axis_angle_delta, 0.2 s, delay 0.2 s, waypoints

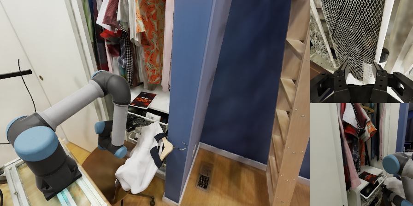R 547 116 -92, 93 -22 -29, 32 10 94, 46. Camera 24 -549 636, 60 57 -56, 68 -73 -1

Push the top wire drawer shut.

position: 2.6 0.4 0.2; rotation: 0.10 -0.99 -0.09 0.2; gripper: 4.5
